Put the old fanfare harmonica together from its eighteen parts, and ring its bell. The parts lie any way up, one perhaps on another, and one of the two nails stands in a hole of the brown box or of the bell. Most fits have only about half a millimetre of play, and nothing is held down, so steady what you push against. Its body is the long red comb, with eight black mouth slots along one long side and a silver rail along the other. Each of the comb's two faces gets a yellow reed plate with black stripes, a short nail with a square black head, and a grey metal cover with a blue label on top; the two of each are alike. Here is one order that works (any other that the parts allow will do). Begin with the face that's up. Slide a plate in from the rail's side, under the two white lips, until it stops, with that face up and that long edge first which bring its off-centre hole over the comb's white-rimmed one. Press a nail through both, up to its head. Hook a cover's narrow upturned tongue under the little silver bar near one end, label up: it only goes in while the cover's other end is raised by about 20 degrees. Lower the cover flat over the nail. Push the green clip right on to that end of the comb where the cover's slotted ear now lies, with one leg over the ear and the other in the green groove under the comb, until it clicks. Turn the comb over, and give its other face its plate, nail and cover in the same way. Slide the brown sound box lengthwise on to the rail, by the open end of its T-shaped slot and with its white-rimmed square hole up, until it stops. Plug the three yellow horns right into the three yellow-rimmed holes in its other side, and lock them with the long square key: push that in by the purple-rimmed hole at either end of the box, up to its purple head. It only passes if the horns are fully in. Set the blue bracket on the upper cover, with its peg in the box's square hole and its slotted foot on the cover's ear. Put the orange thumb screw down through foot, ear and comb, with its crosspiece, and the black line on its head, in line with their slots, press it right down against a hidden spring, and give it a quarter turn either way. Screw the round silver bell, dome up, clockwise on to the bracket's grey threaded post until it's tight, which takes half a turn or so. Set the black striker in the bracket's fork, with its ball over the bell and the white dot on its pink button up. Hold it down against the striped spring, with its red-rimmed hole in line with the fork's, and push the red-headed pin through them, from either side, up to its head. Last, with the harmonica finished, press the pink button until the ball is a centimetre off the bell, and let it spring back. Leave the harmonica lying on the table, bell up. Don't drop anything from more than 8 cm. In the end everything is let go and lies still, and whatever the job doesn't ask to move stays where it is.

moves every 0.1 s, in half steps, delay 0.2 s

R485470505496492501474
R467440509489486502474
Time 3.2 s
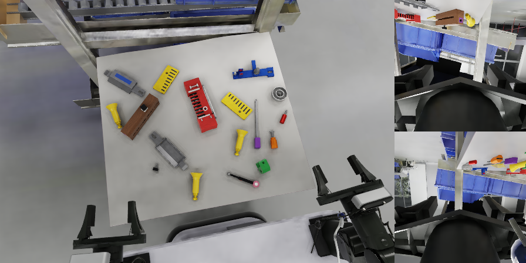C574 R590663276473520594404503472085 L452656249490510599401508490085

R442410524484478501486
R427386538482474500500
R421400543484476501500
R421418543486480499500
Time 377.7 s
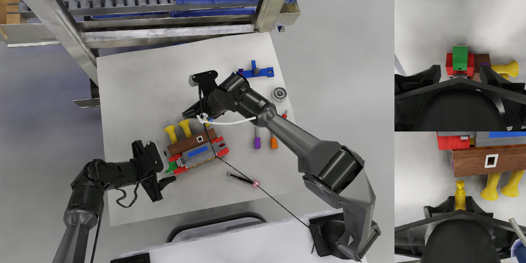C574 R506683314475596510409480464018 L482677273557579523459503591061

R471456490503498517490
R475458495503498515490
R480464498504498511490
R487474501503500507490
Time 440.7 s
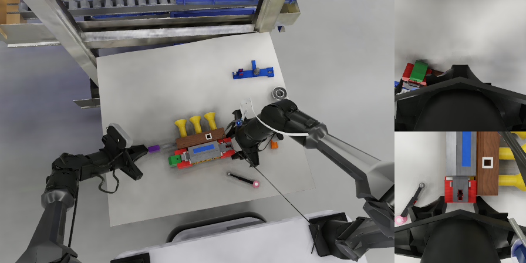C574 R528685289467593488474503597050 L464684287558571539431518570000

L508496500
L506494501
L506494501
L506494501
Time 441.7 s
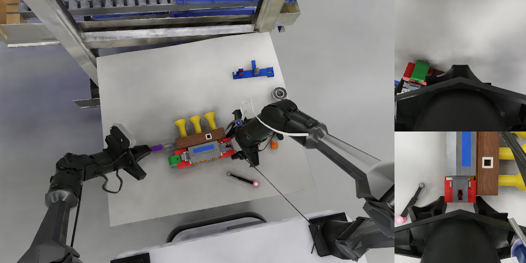C574 R528685289467593488474503597050 L466684287559571539431518570000

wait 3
L507494504
L515490507502500500500
L521492507
L523496507
L523498509
L523498509
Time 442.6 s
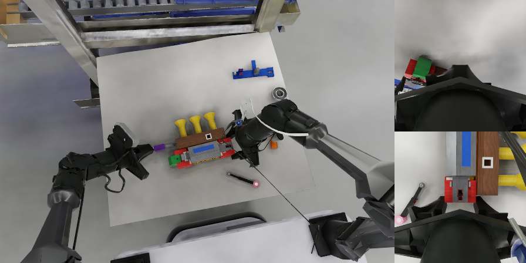C574 R528685289467593488474503597050 L469683287559571539432517571000

L523502509
L523504509
L520504510
L518504510
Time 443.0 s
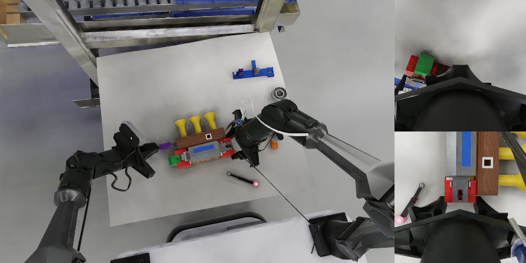C574 R528685289467593488474503597050 L473683288559570539432517571000

L513504507
L511506506
L511508504498498500500
L513510505
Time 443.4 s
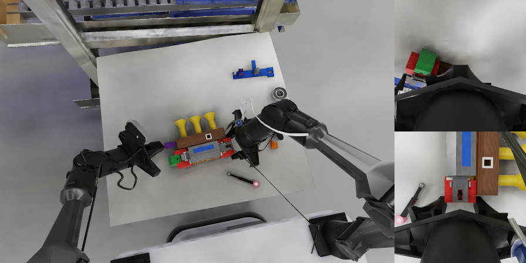C574 R528685289467594488474503597050 L476683289559570539432517571000

L509510504
L510508502
L508508500
L508508500
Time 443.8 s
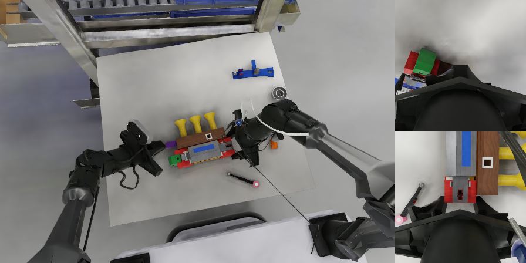C574 R528685289467594488474503597050 L476683290558571540431517570000

L508508500
L508508500
L508506500
L506504499
L507502497
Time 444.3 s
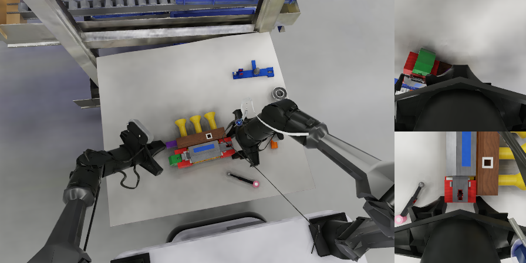C574 R528685289467594488474503597050 L477683290558571541430517570000

L507502497
L507500497
L504500499
L504500499
L504498499
L504498499
L504498499
L504498499
L504498499
L504498499
L504498499
R498500500500500498514 L504498499
R500502500500500498509 L504498499
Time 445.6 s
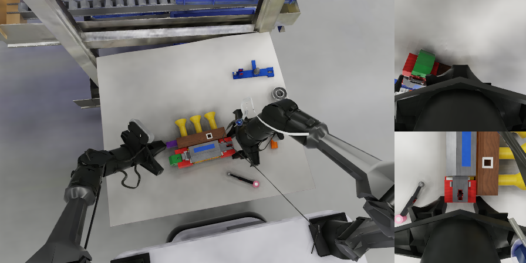C574 R528685290467594488474503597050 L477684290558571540430518570000

R498500500500500498507 L504498499
hold
hold
hold
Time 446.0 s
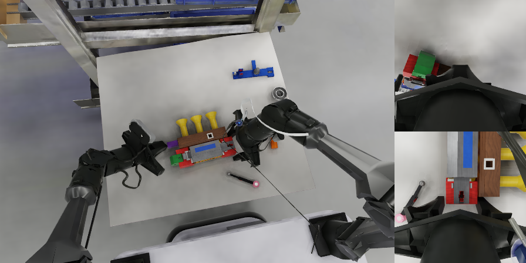C574 R529685289468594488474503596058 L477684290558571539431518570000

hold
hold
hold
hold
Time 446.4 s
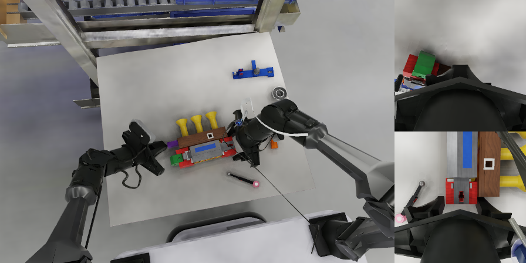C574 R529685289468594488474503597058 L478684290558571539431518570000

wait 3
R500492502 L488496497
R502486502 L478492495
R502480500 L469476491498498502500
R506474499 L461458490497494505500
R511474498 L448448475492482510500
R513472499 L436446464486472516500
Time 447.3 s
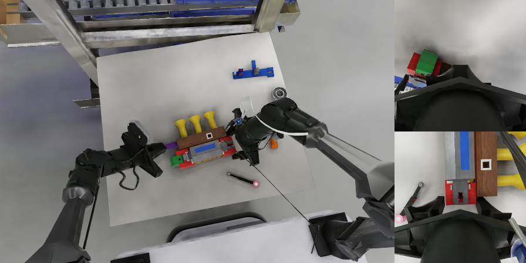C574 R527684290467594489474502596058 L477681287561570536434522572000

R516478499 L435464470488470518500
R522478505500502498500 L427472466485462521500
R525478509503502497500 L422474463487456524500
R537482526514496491500 L415474459487446524500
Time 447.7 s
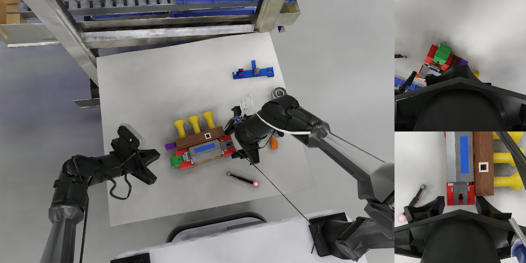C574 R527680290466594489472501596058 L473672280555576534427524564000

R547488541523490487500 L411478456487442524500
R560496556531484478500 L410484460491440525500
R567502568536480475500 L409486464493440525500
R570504576538480473500 L409486468499438524500
